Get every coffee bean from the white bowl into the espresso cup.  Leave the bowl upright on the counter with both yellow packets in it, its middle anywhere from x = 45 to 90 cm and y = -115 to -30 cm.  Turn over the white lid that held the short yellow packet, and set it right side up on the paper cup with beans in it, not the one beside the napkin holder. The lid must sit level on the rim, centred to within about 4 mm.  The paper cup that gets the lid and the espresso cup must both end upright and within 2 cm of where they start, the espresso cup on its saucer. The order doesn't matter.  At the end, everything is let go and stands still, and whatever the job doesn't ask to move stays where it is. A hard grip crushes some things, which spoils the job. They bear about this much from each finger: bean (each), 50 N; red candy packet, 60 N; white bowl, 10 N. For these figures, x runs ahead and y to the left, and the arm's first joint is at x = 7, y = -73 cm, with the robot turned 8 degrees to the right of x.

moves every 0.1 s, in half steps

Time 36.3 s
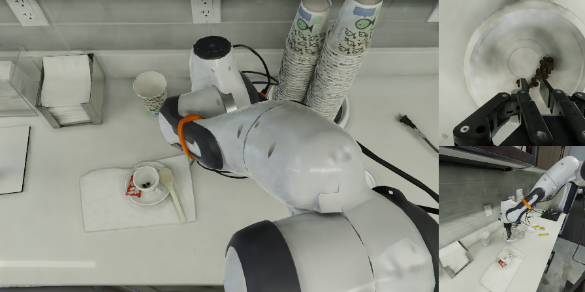C563 R493714362500600500447500415024e526591263

R494528519
R495528522
R493530523
R493532523
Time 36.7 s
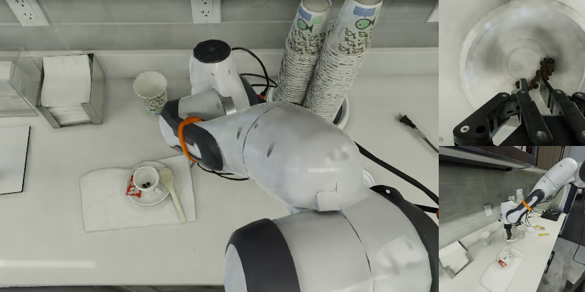C563 R493716362500600500448500415024e526592264

R492530525
R494526526
R494520526
R495516527
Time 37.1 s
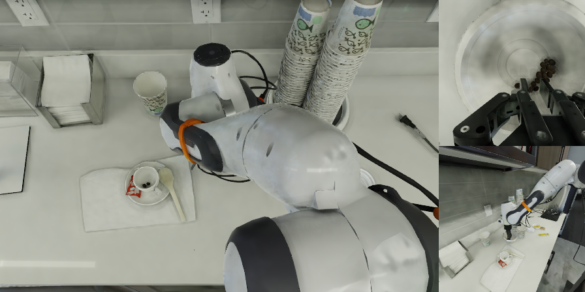C563 R492718362499600500448500415024e526593265

R495514527
R495514527
R495514525
R496510520
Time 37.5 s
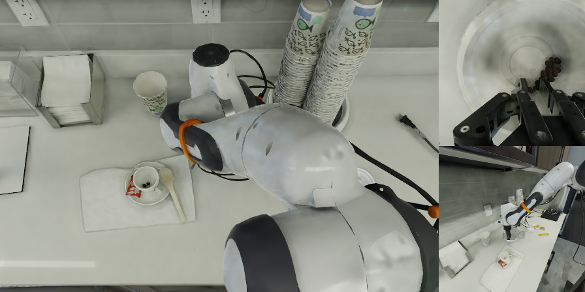C563 R492720363500600501448501414024e526595266

R497502516
R498496509
R500494503
R503494497
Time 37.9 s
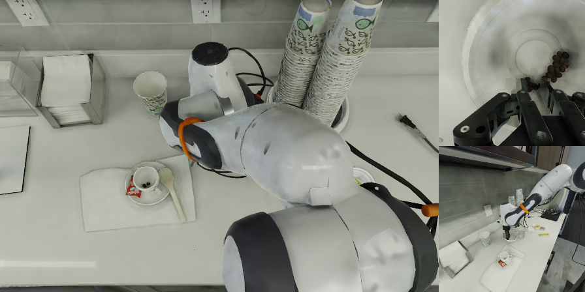C563 R491720366499600502449501414024e526597267

R504496493
R505498491
R505498491
R505498491
R505498491
R504498493
R504496493
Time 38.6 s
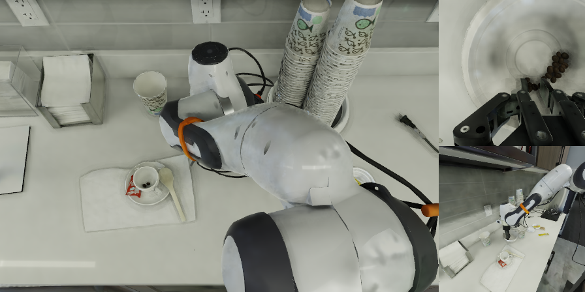C563 R492721366500600501449501414024e526597267

R502496494
R502496494
R501496496
R501496496
R501496496
R501496496
R503498497
hold
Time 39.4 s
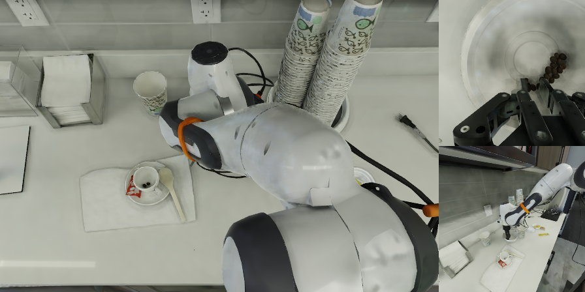C563 R492720365500600501449501414024e526596266

R489500507
R477500515
R466500521
R458500530
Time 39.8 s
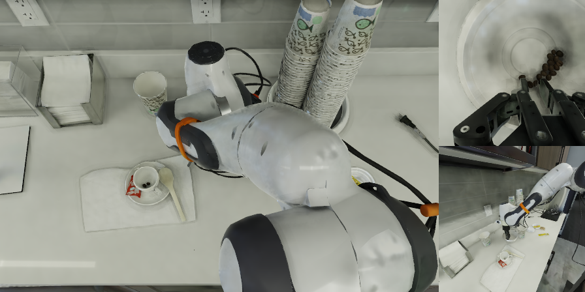C563 R490719365500600501450501414024e525596266

R454504539
R451510545
R451516548
R453522549
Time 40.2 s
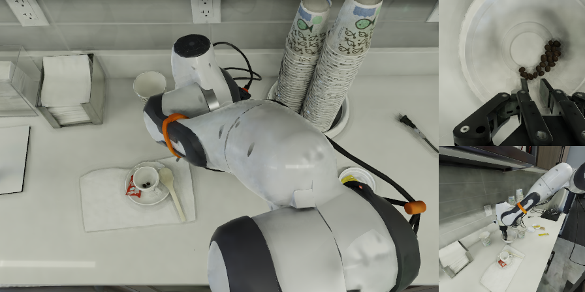C563 R484717367501600501450501413024e522598267

R471496541
R488468529
R504448527500520500500
R509436523500534500500
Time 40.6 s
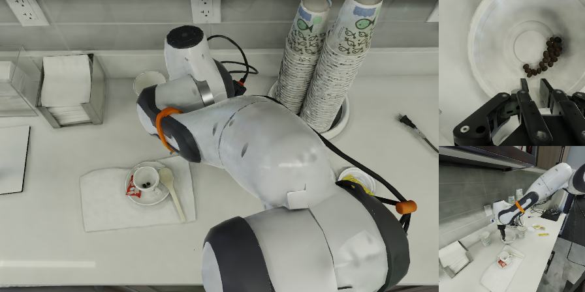C563 R482713370501600501447502415024e520599267

R506444524499546502500
R502458523500554503500
R496474526500556503500
R494486526500558503500
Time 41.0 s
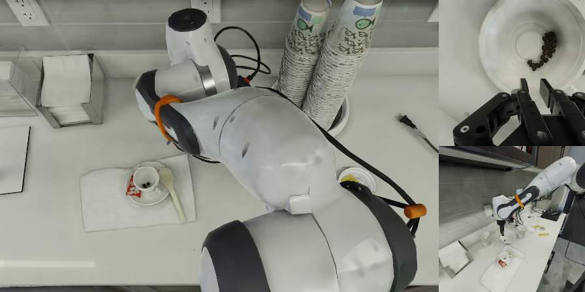C563 R484705372502600502428503430024e520596266

R491492526499554504500
R489494525499552504500
R489498522499536504500
R489504519499522504500
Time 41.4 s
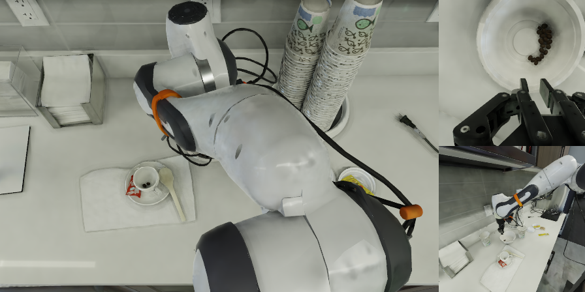C563 R485703374503600502415503447024e519596266

R487508515499512504500
R488510514499508504500
R488512514499506504500
R488512514499506504500
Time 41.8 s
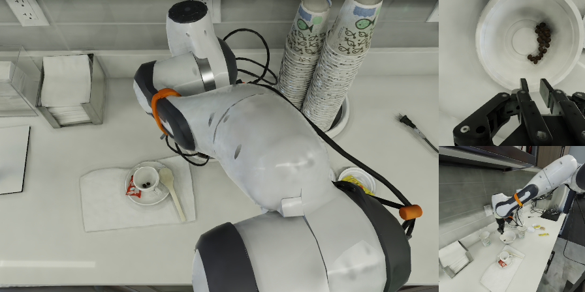C563 R485703374502600501414502450024e518596266

R488512514
R491510513
R494508510
R496504507
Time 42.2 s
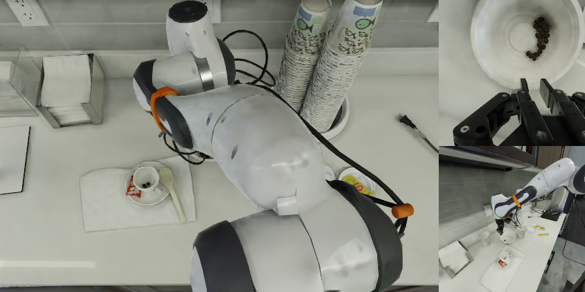C563 R483704375501600501413501451024e518598267

hold
hold
R501496498
R503496497
